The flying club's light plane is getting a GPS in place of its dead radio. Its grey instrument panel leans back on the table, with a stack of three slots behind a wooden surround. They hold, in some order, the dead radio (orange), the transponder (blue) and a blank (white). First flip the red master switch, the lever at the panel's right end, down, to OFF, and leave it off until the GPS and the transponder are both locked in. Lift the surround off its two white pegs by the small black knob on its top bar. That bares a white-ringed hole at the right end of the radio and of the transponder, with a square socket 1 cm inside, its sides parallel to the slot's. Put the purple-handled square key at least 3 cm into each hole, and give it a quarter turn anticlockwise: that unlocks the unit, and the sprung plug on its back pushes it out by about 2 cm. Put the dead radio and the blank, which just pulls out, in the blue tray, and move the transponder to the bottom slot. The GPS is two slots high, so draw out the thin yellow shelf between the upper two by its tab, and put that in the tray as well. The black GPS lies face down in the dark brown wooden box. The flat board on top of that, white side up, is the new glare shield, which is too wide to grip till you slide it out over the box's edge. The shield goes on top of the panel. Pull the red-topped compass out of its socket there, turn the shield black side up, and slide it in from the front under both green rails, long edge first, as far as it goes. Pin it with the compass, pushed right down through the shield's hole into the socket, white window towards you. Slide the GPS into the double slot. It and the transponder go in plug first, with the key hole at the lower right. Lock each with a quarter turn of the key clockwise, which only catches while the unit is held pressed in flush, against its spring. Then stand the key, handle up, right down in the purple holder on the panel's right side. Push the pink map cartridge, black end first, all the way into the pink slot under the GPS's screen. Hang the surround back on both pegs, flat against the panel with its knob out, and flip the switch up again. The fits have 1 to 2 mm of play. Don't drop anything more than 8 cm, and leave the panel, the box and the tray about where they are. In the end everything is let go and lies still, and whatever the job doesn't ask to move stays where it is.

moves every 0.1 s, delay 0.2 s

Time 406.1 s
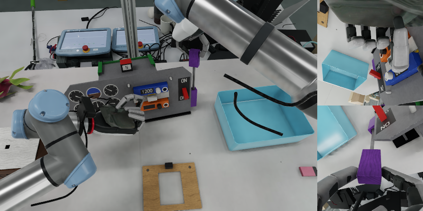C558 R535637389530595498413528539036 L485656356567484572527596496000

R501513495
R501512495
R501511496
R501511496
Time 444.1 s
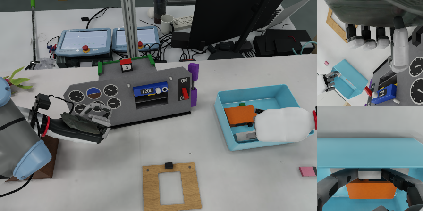C558 R595683330495596527401499486040 L457656344561514578529588462000

R501500500500500500505
R501500500500500500505
R501500500500500500505
R501494499500500500505
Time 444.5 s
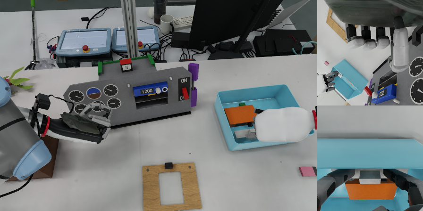C558 R595683329495596526401499486048 L457656344561514578529588462000

R501488498500500500505
R500486498500500500505
R500486498
R500486498
R500484498500500500488
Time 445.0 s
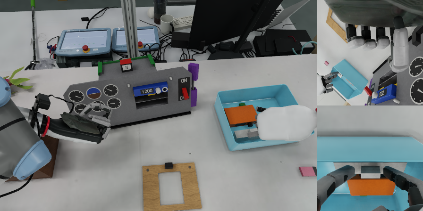C558 R595680329495596527401499486048 L457656344561514578529588462000

R500486498500500500488
R500487498500500500478
R501489498500500500485
R500493498
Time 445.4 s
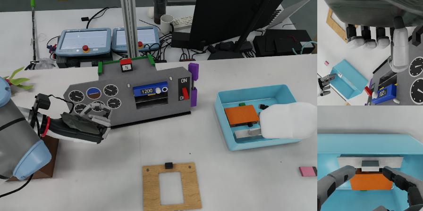C558 R595675329495596527401499485038 L457656344561514578529588462000

R500497499
hold
hold
hold
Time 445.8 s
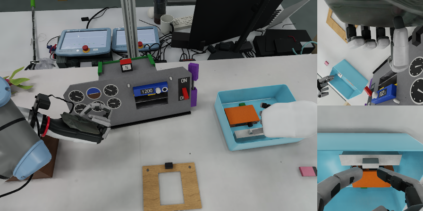C558 R595672328495596527401499486023 L457656344561514578529588462000

L503500501500498500500
L511500505500495498500
L523500510499491495500
L535500513499487491500
L542499514498483488500
L546498512497480485500
